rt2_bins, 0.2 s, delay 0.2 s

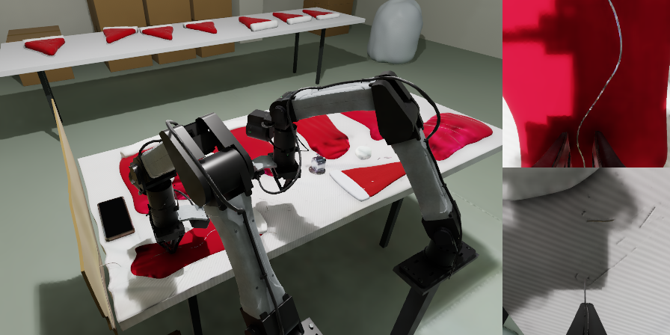R 357 -25 80, -2 -1 -100, 95 -31 -1, 0. L 362 305 22, -3 0 -100, -100 9 3, 18. Camera -230 419 659, 71 -41 -57, -50 -86 0

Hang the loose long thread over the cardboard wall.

0 128 128 128 128 128 128 255 130 128 129 128 126 128 255
